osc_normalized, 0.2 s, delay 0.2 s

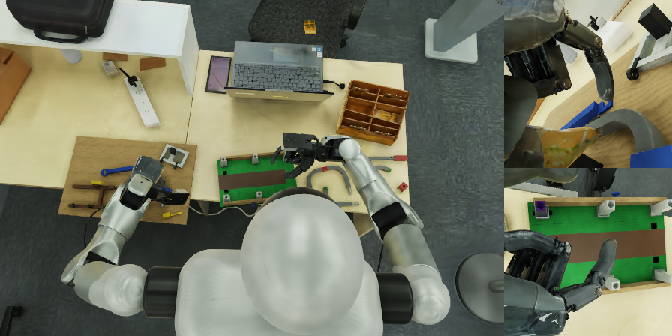R 372 -30 192, -65 62 -43, 75 58 -31, 55, tips 24 100 131, 18 160 138, 2 107 74, -19 110 78, -39 109 74. L 375 389 44, 4 35 -94, -99 12 0, 30, tips 55 -111 115, 58 -147 129, 28 -105 67, 7 -114 72, -12 -119 68. Camera -21 46 1323, 33 1 -94, 3 -100 0

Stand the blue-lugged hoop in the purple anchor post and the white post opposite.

[0.000, 0.000, 0.000, 0.000, 0.000, 0.000, -0.31, 0.000, 0.000, 0.000, 0.000, 0.000, 0.000, 0.000, 0.000, 0.000, 0.000, 0.000, 0.000, 0.000, 0.000, 0.000, 0.036, 0.007, -0.036, -0.006, 0.015, -0.029, 0.42, 0.000, 0.000, 0.000, 0.000, 0.000, 0.000, 0.000, 0.000, 0.000, 0.000, 0.000, 0.000, 0.000, 0.000, 0.000]
